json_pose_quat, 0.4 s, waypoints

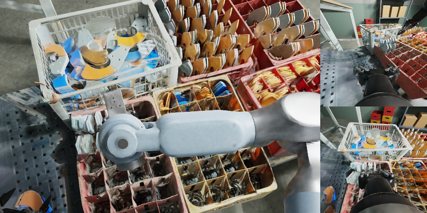R 490 97 233, 56 13 -82, 23 -97 0, 18. L 300 345 170, 79 -19 -58, -24 -97 -1, 104. Camera 114 0 987, 47 -3 -88, -6 -100 0
{"right": {"position": [0.490, 0.097, 0.233], "rotation": [0.034, -0.947, -0.109, -0.301], "gripper": 0.018}, "left": {"position": [0.300, 0.345, 0.170], "rotation": [0.051, 0.883, -0.111, 0.454], "gripper": 0.104}}

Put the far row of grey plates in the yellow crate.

{"right": {"position": [0.524, 0.100, 0.177], "rotation": [0.045, -0.947, -0.106, -0.300], "gripper": 0.017}}
